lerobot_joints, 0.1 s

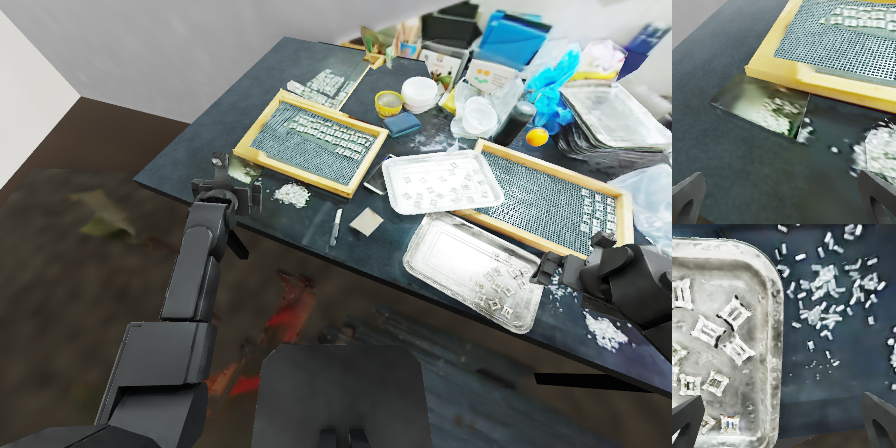R joints 14 50 7 -103 -57 -44 70, 364 -448 67, 8 -5 -100, -50 -86 0, 99. L joints 6 -9 0 86 1 -1 -34, 613 273 97, 85 8 -52, 1 -99 -14, 99. Torso joints 34. Base. Camera 220 24 602, 49 0 -87, 0 -100 0
{"right_j1.pos": 13.8, "right_j2.pos": 50.0, "right_j3.pos": 7.4, "right_j4.pos": -102.6, "right_j5.pos": -56.6, "right_j6.pos": -43.9, "right_j7.pos": 69.8, "right_grip.pos": 99, "left_j1.pos": 6.4, "left_j2.pos": -9.1, "left_j3.pos": 0.1, "left_j4.pos": 86.3, "left_j5.pos": 1.0, "left_j6.pos": -0.8, "left_j7.pos": -34.5, "left_grip.pos": 99, "t1.pos": 33.8, "forward.pos": 0.0, "left.pos": 0.0, "turn_left.pos": 0.0}

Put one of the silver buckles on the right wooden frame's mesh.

{"right_j1.pos": 13.8, "right_j2.pos": 50.0, "right_j3.pos": 7.4, "right_j4.pos": -102.6, "right_j5.pos": -56.6, "right_j6.pos": -43.9, "right_j7.pos": 69.8, "right_grip.pos": 99, "left_j1.pos": 6.4, "left_j2.pos": -9.1, "left_j3.pos": 0.1, "left_j4.pos": 86.3, "left_j5.pos": 1.1, "left_j6.pos": -0.8, "left_j7.pos": -34.5, "left_grip.pos": 99, "t1.pos": 33.8, "forward.pos": 8.9, "left.pos": 4.8, "turn_left.pos": 0.3}
